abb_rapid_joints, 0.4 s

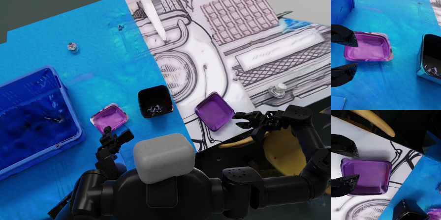R joints -37 -82 62 -77 23 -54 22, 357 -395 119, 22 52 -82, 64 56 53, 39. L joints 24 35 -31 -144 -74 76 -55, 310 273 119, 57 11 -82, -69 -49 -54, 38. Camera 41 -13 1323, 31 0 -95, -2 -100 -1
T_ROB_R: MoveAbsJ [-36.6,-82.5,62.1,-77.2,22.7,-54.0,21.9], vmax, fine, tool0;
T_ROB_R: g_MoveTo 39.2;
T_ROB_L: MoveAbsJ [23.6,35.4,-30.5,-144.1,-74.4,76.3,-55.3], vmax, fine, tool0;
T_ROB_L: g_MoveTo 38.1;

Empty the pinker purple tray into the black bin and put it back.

Stop;
